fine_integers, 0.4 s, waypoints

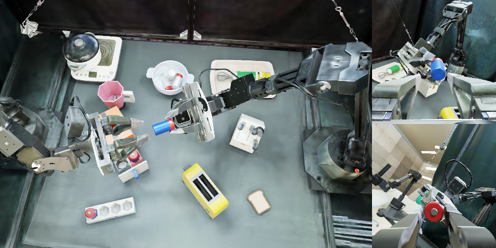R -22 17 251, -60 67 43, 78 39 49, 26. L -46 85 256, 42 -91 -1, -88 -41 26, 38. Camera -305 -25 877, 41 1 -91, 7 -100 2
-2230,1742,25079,-1560,-12047,-12538,2571,-4589,8527,25552,15903,-7425,13255,3833

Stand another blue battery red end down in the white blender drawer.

-1943,1785,25121,-1540,-11980,-12639,0,-3420,5239,25178,15771,-7399,13341,3840
